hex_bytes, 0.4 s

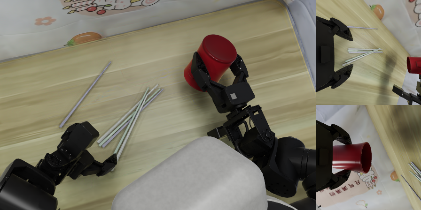R 125 922 332, -40 4 92, -81 -48 -33, 88. L -145 1059 118, 40 83 40, 71 0 -71, 92. Camera 1123, 0 98 20, 100 0 0

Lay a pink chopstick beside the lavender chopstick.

80080080080080080042476B8987FD8607FF76A6EE
